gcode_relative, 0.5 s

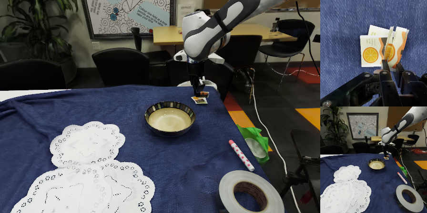R 574 -394 54, -13 -8 -99, -54 84 0, 13. Camera 502 354 479, 27 -78 -56, -95 -32 -2

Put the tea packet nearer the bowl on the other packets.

G91 G1 X0.7 Y-0.6 Z-9.5 A0.1 B0.1 C-0.1 S52.5
